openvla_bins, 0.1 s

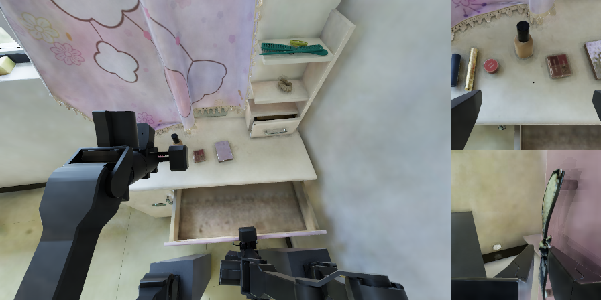R 84 382 622, -2 15 99, -6 -99 15, 8. L -187 14 449, -4 -14 99, 100 -5 4, 84. Camera 640, 0 -53 -85

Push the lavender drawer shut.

128 125 130 128 128 128 8 128 128 128 128 128 128 254
